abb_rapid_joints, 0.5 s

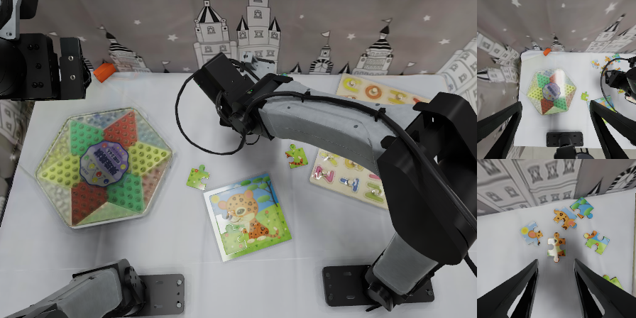R joints 42 106 69 -32 25 50, 349 -10 65, 52 -9 -85, -21 -98 -2, 52. L joints 12 76 98 -84 6 10, 271 271 314, 47 0 -88, 0 -100 0, 98. Camera 10 38 684, 35 -3 -94, -4 -100 1
T_ROB_R: MoveAbsJ [42.5,106.4,69.0,-31.5,25.1,50.2], vmax, fine, tool0;
T_ROB_R: g_MoveTo 51.7;
T_ROB_L: MoveAbsJ [12.0,75.9,97.7,-84.1,5.7,10.4], vmax, fine, tool0;
T_ROB_L: g_MoveTo 98.2;

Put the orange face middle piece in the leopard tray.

T_ROB_R: MoveAbsJ [40.7,111.1,69.1,-26.8,23.8,49.4], vmax, fine, tool0;
T_ROB_R: g_MoveTo 51.8;
